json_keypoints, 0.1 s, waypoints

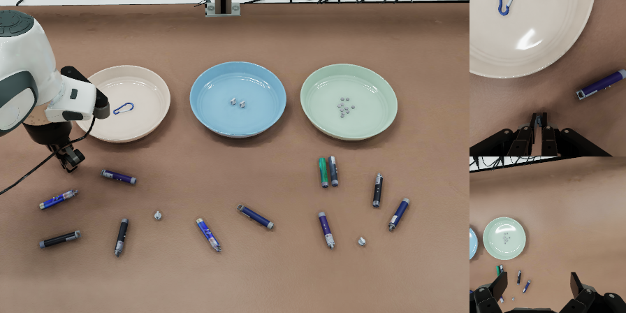R 630 -442 383, 9 0 -100, -15 -99 -1, 88. L 535 302 16, 0 0 -100, -71 -70 0, 11. Camera -8 -2 854, 55 -1 -83, -1 -100 1
{"right": {"points": [618.7, -441.2, 502.8, 637.7, -388.1, 383.8, 621.9, -495.2, 382.8]}, "left": {"points": [535.1, 302.5, 135.5, 524.1, 291.4, 15.5, 546.4, 313.2, 15.5]}}

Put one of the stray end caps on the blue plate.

{"left": {"points": [542.8, 278.0, 203.5, 535.7, 271.0, 83.5, 550.0, 285.4, 83.5]}}
